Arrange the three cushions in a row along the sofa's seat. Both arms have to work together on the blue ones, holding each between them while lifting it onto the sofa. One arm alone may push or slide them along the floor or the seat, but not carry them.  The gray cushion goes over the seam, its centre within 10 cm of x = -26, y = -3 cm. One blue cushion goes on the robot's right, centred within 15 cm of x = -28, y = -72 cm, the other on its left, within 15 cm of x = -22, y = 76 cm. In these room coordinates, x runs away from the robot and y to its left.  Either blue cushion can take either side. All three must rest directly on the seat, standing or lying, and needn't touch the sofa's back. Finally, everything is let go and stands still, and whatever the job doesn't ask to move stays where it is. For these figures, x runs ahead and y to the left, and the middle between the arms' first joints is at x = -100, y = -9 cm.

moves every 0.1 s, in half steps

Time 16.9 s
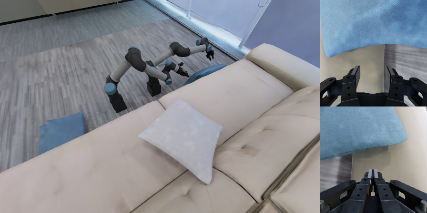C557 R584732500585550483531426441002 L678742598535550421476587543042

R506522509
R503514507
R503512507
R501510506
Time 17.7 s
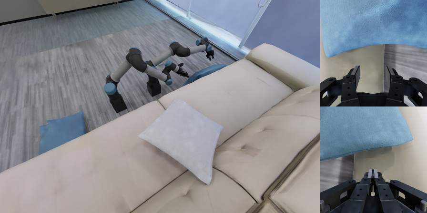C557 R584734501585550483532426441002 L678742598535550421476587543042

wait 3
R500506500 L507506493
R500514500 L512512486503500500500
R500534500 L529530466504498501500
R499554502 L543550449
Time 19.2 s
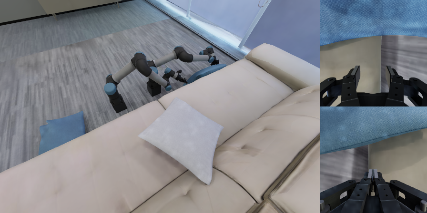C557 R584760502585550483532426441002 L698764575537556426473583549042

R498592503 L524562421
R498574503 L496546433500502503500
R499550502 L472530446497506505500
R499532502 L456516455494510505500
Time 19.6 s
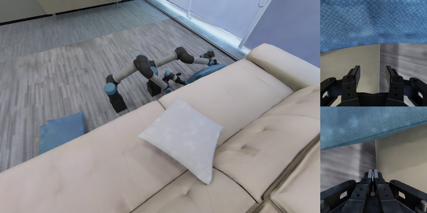C557 R583770502585550483532426441002 L699770567536557426472582550042

R503518502 L448506459489516505500
R508508506 L444500461488520506500
R514504508 L443498463485524507500
R519502511 L442498464484526508500
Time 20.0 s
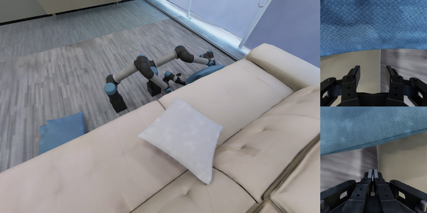C557 R584771503585550484532426441002 L692771562528554421474584548042

R521502512 L445496466484524508500
R521502512 L449496469484522508500
R518502510 L458494476487518505500
R514502508 L469492481489514505500
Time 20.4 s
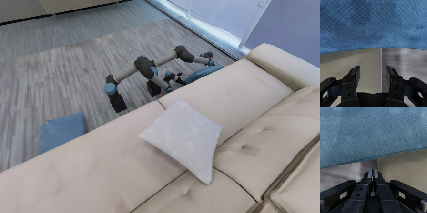C557 R587771504585550484532426441002 L686772559519550416475586545042

R509504504 L480492486493510503500
R505504503 L490492493494506501500
R503502502 L496494495
L498498496
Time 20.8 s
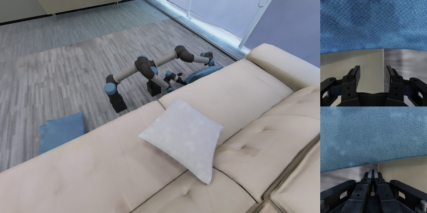C557 R588771505585550483532426441002 L684771558516548414476586544042

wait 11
R502500504 L498502499
R502500504 L497502498
R502494504 L497496498
R502488504 L494490498
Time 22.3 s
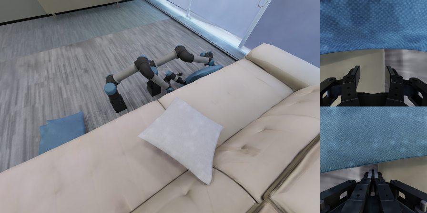C557 R588771504585550483532426441002 L684770557516548414476587544042

R500468503 L490470500500498500500
R498450503500496500499 L486452502
R494422501 L482428505500496500500
R494398498501494498499 L481410506
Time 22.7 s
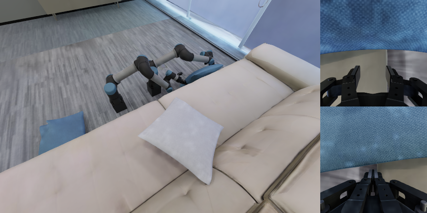C557 R587768505585551484533426442002 L683765558517548414476587544042

R492380494501494498499 L478396507499496502500
R491368491501494498499 L477386506499496502500
R491362489501494498499 L474380502
R490358486501494498499 L474378499499496502500
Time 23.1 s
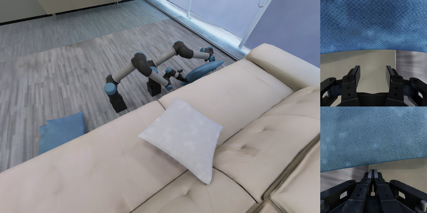C557 R586756504585551485535426442002 L680752559518548414475587543042

R489358485501494496499 L472376498
R489356485501494496499 L473376496500496503500
R487356484501494496499 L472376495
R487356484502494497499 L472376495500496503500
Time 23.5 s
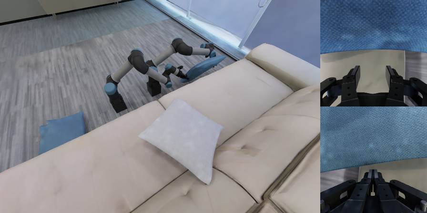C557 R584741501585551487535426443002 L677738559519548414475587543042

R488364486501494498499 L475386494
R489374488501494498499 L475394494
R490396490501494498499 L479416495499498502500
R493414493 L483434496
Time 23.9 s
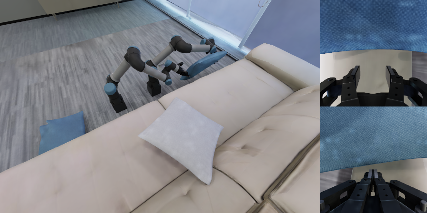C557 R583728499585551488537426444002 L675725558520548415474587543042

R495436497 L488458496
R497454500 L491474496
R499466502 L493486495
R500474503 L496492495
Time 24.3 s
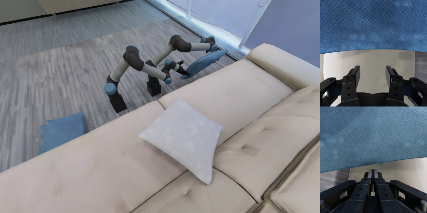C557 R583724499585551489537426444002 L674721558521548415474587542042

R500476503 L496496495
R500478503 L498496496
R499478504 L498498496
R499478504 L498498496
R499480504 L498498496
R501480506 L498496496
R501480506 L498496496
R501480506 L498496496
R501480506 L498496496
R501480506 L498496496
R501480506 L498496496
R500470503 L496486495499498502500
R500460500 L493476495
R500432493501494496499 L487448494499496502500
R499406487501492496499 L483424493499494502500
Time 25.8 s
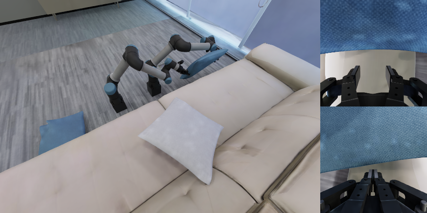C557 R583722498585551489537426444002 L673718558521548415473587542042

R501374478502490497499 L476392493499492502500
R498350474502488497499 L471370492499490502500
R497334469502486497499 L468352490499490502500
R497322466502486497499 L466342489499488502500
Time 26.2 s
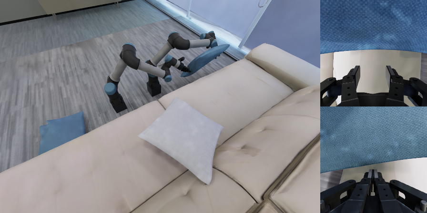C557 R583708494586551493540426446002 L671704558525548416471587541042

R498318464501486496499 L467338484499490502500
R498316464501488496499 L469338481499490502500
R501318464501488496499 L474340477499490502500
R504320463502488497499 L477340474500492500500
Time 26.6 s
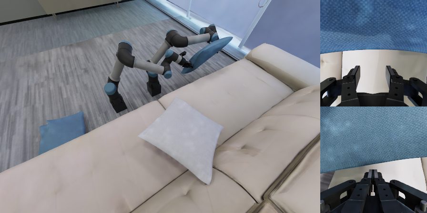C557 R583689489586551496542426447002 L668686557528548417469587539042

R505324462502488497499 L481342467500492500500
R506326460502490497499 L485342462500494500500
R511342449502492497499 L494358447500494500500
R516358443500494497499 L503372433
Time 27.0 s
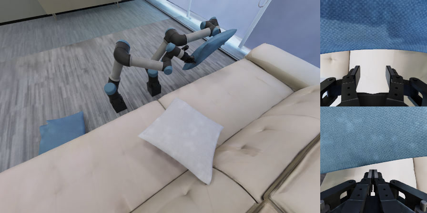C557 R584671483586551499543426448002 L667669554531548418468587538042

R526386425 L517400409
R535410412498500499499 L530422391501498498500
R541432399497502500499 L541442372
R548450390497504500499 L549456361
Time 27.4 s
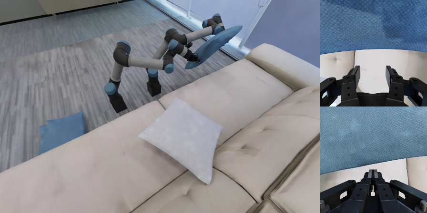C557 R588660471586551498543426449002 L670659544533548419467586538042

R552464385498506503499 L553466354501498498500
R556474383498506503499 L556472351
R557482381498506503499 L558478348502498497500
R557486381497508505499 L559482346
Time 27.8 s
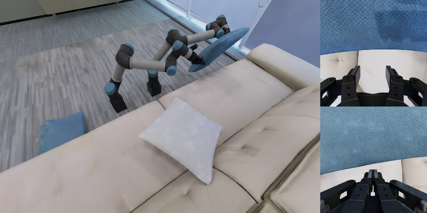C557 R595657456585553494543426448002 L677657528534549420467586538042

R560492380497508505499 L562486343503498495500
R558494382497510505499 L564494340503498495500
R558498382497510505499 L565496338502496494500
R560500383497510505499 L566498336502496494500
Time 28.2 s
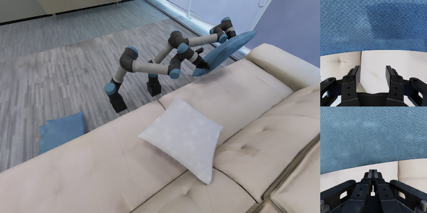C557 R602657440583555489542426448002 L685656511537550421468586539042

R561504382495512507499 L566502336502496494500
R562506380495512507499 L566506333502496494500
R563512378495512507499 L567510332502494494500
R565516377495512507499 L567514332502494494500
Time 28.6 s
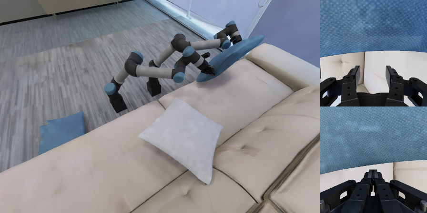C557 R609658424580557482541426447002 L694657494540550423469586540042

R562522384495510507499 L562520338502494494500
R559528392495510507499 L558526345503494495500
R549536412497508505499 L547532367502496497500
R541542431497506505499 L538538387
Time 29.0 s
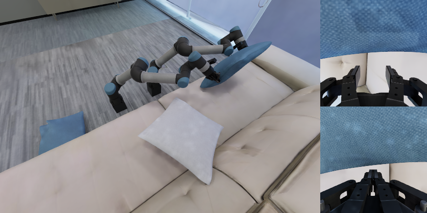C557 R616661409577559477540426446002 L702661479544550426469586540042

R531548456 L525544412
R523552474 L517550431
R516552487 L509550445
R513550495 L505550455
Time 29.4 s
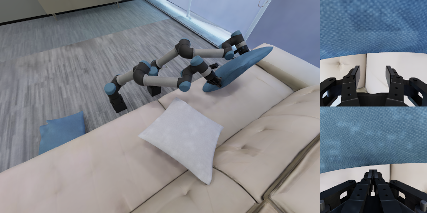C557 R618667403576560474540426446002 L705667472545551427469586540042

R510542502 L502540462
R510534507 L499532467
R508526510 L496522471
R506520512 L497516473
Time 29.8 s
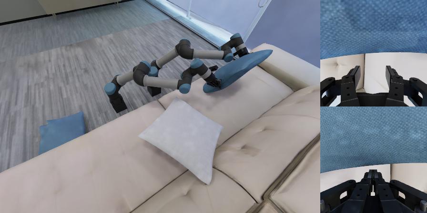C557 R619670402577559474539425446002 L706670471546550427469586540042

R507518515 L496510475
R506516516 L496508475
R506514516 L494506477
R506514516 L494504477
R506514516 L494504477
R506514516 L494504477
R505512518 L494504477
R505512518 L494502477
R505512518 L494502477
R505512518 L494502477
R505512518 L494502477
R505512518 L494502477
R501512516 L499502480
R496512512 L503502482
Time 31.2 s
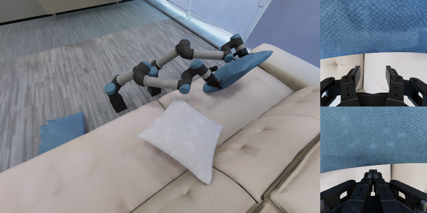C557 R619671401577559474539425446002 L706671470545551427469586540042

R487510505 L511502491
R475508497 L520500499
R460490494 L519490521
R445470488 L517482541
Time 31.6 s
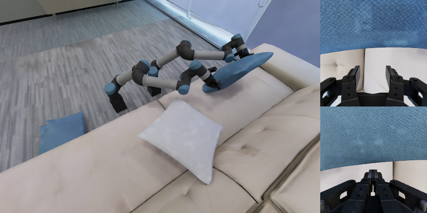C557 R617672401576560475540426446002 L708671471544550426469586540042

R429436494 L497464571
R417406500 L477450592
R407376510 L455434613
R401356519 L436418626
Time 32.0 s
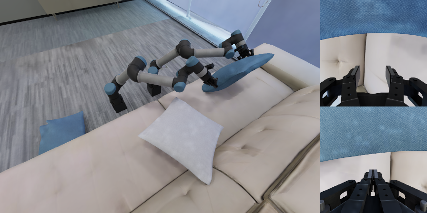C557 R608663402576560476541426446002 L706666481544550426469586540042

R395348514 L425408635
R391346509 L417404639
R384362477500506503514 L415414621498494503500
R378380448503508507500 L415424604496490509500
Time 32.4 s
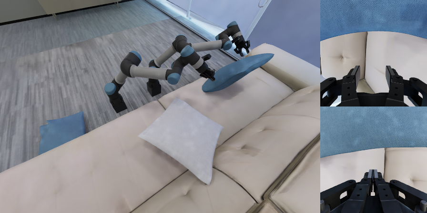C557 R596646403576560475541426446002 L697656496544550426469586540042

R366406406505514511509 L414450559491480523506
R356428372505518513509 L415474521485472536506
R343446348507522515508 L412502480478460548511
R335458335508524516500 L409524448474452558511
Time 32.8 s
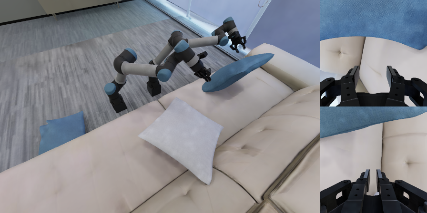C557 R581637389571564472540430442012 L687652501545552428454583531047

R323466334510524517509 L400542430471446563513
R315470338512524518511 L393554420470442564510
R305474346513526516514 L383562420467440565513
R299476354515526518511 L376568423467438565510
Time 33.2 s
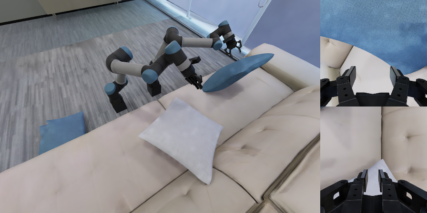C557 R560634369563571468539435435021 L675658492547556432428569508057

R290480367516528516514 L367572429465436564513
R284482375516528516512 L360578436465434561511
R277484390517528514514 L352582443463434560513
R272486401518528515511 L345586450463432557510
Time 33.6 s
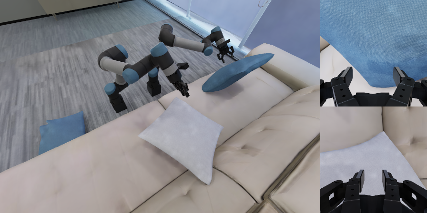C557 R535632353554577466535442426032 L659667484550560437415547477067

R266490416520530514514 L338590459459432554513
R262492428520530514512 L333594466458432553510
R259496446522532513514 L336598473458434549513
R256498458524532512512 L341602476459436547511
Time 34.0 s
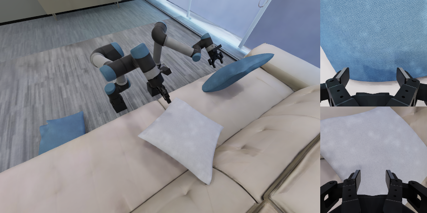C557 R507631344546583467529451418044 L639679479554561442418522447077

R255502477525532510514 L367602473465448539509
R254506491526534508512 L392604466471456531506
R255510511527536507513 L431598456481470521500
R256514527528536505511 L459594447488482514500
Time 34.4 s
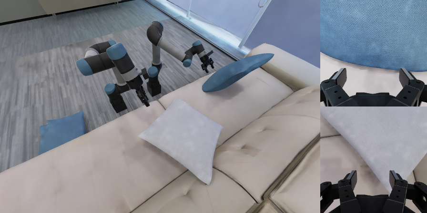C557 R478632341538588470518461410056 L626691475556562445428503431084

R260520546529538503514 L481578450493490507500
R264524564532540503512 L493566454495496504500
R274532585533542501514 L499546467
R281538603534544500512 L499530477
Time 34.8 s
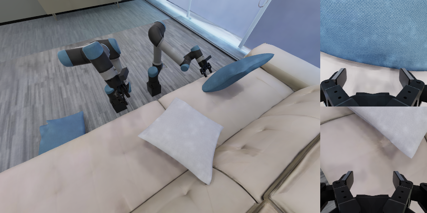C557 R450635347532592476503473404067 L624699470556561445430500429085

R298546624535548495514 L500518486
R311552641537550492512 L500512493
R339556646535550488513 L501508496
R363558646534548487512 L500506497
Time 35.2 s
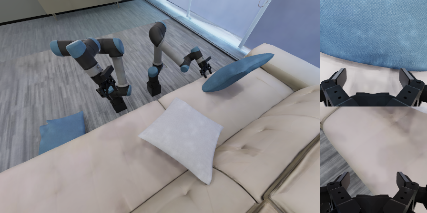C557 R426640362530594484483488402078 L624700469556561445430500429085

R399550622528540488508 L500504497
R429542601521532491506
R457528568515520493500
R476518544508512496500
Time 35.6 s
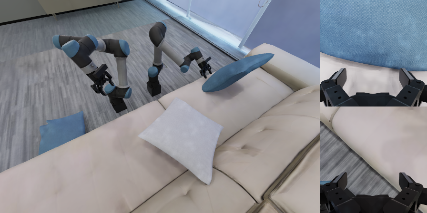C557 R416645375532594488469499405085 L624701469556561444430500429085

R487510525504506498500
R495506514
R497504508
R499502504
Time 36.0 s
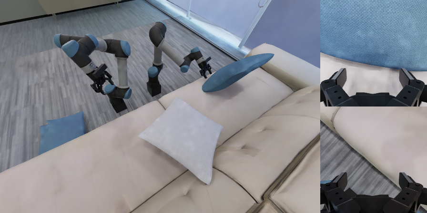C557 R415646377532594489468500405085 L624701469556561444430499429085

R499502504
hold
hold
hold
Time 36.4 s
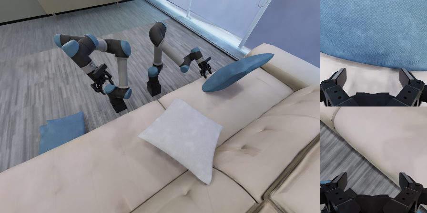C557 R415646377532594489467500405085 L624701469556561445430499429085

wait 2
R492500487 L504498498
R483502479499496502500 L508498496
R458506451497490505500 L519498487
R435510425496486509500 L529498479
R399516393494478513500 L545500468
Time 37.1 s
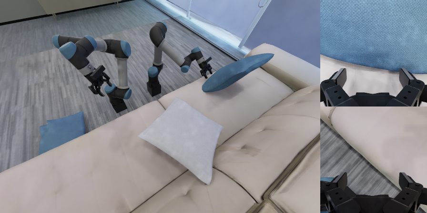C557 R411647373531594489471499404085 L626701468556561445430500429085

R369522366493472517500 L558500460
R338530352493468517500 L568500452
R316536344495464518500 L574500447
R297544350495464518500 L579502443
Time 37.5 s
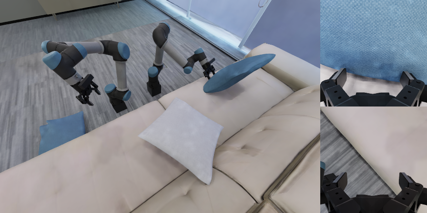C557 R393651356526596490483495402085 L633701463556561445430500429085

R285550357496462519500 L580502441
R276556370497462518500 L583502441
R270562382498462516500 L583502441
R264566398500462514500 L583502441
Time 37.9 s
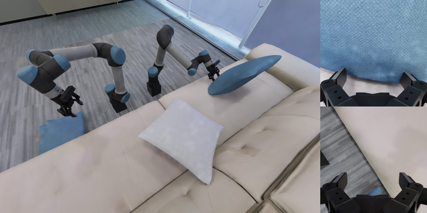C557 R368657340520598493499493400085 L643700456556561444430500429085

R260570410501460513500 L583502441
R256576426504460512500 L581504440
R252580438505460511500 L581504440
R251586455505462511500 L583504438
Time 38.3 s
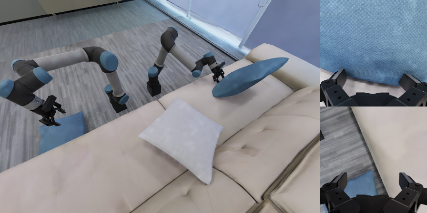C557 R339666330516599497516494401085 L653700449556561445430500429085

R249590468504462508500 L583504438
R250594483505462506500 L583504438
R251598496507462505500 L581504440
R253600507505464503500 L576504444
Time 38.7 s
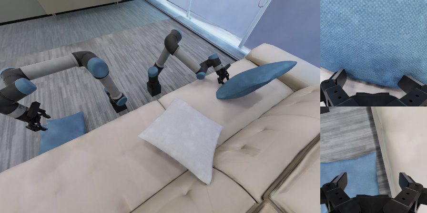C557 R310677328514599501532497405085 L663700442556561445430500429085

R258602514506466502500 L571504447
R265604508504470501500 L552498458
R271604498504474501500 L533492470
R281606478504480501500 L498476489
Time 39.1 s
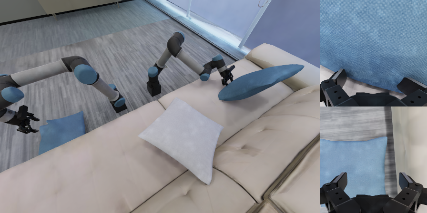C557 R282689328513599505544499410085 L669700437556561445430500429085

R290606462502486501500 L469462505
R298612446502492501500 L433442522
R304618438 L408426533
R312626434 L386414527502502501500
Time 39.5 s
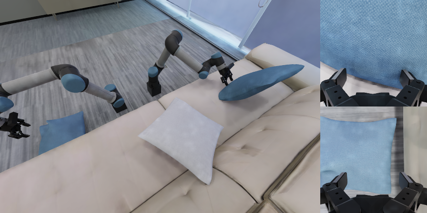C557 R257702323513599506548500412085 L663694439556562445430500429084

R316636434 L372410518502504501500
R324646440 L362410488504508505500
R329654444 L354412461504512505500
R338666452 L345416428507518507500
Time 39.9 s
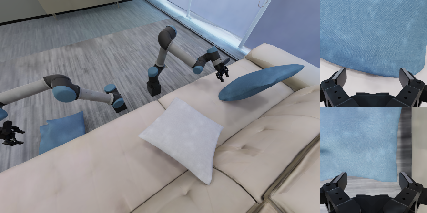C557 R236718315513599507548500412085 L647683439554563444428500431085

R343674458 L336420402506522509500
R358672466 L328426389508526510500
R370668472 L320428384509528511500
R393646481 L311432389510530510500
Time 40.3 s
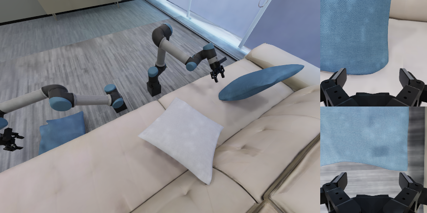C557 R219738311512599507548500412085 L627674426545567441421499438085

R414626486 L305434395510530510500
R440592492 L297436409513530509500
R459564496 L292438417513530509500
R475540497 L286440433513532509500
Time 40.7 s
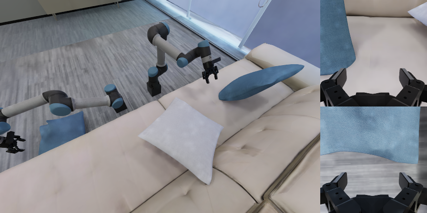C557 R211750310512599507548500412085 L604666414535571439414498449085

R486524500 L282444445514532508500
R491514499 L278448464514534508500
R496510499 L276450477515534506500
R496508499 L274454495515536506500
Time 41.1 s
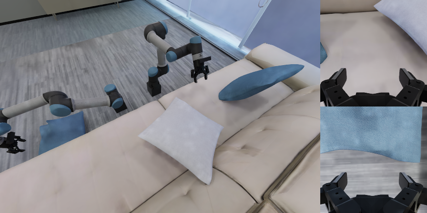C557 R210752309512599507548500412085 L577659408524576440408498461085

R497506500 L273458509518536505500
R497504500 L276464531518538505500
L277468546519538504500
L288474566518540503500
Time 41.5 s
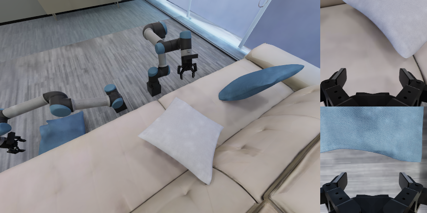C557 R209752309512599507548500412085 L550654411513581442403498476085

L294478580519540501500
L320486586517538500500
L343490585517534500500
L381496573513526499500
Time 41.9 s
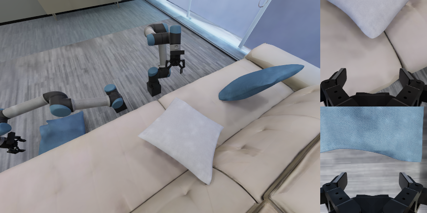C557 R209752309512599507548500412085 L527651420504585447400499491085

L411498560510520500500
L444500539506514499500
L467502523504508501500
L482502512
